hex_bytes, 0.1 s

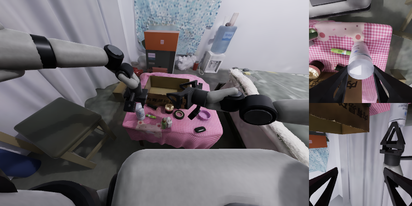R 90 252 319, -66 26 71, -73 0 -68, 89. L -87 359 330, 0 100 1, -99 0 13, 47. Base. Camera 461, -1 72 70, 100 1 0

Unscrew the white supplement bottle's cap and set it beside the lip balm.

8008008008008008000257FA7FE7B97FA800809F97800800800
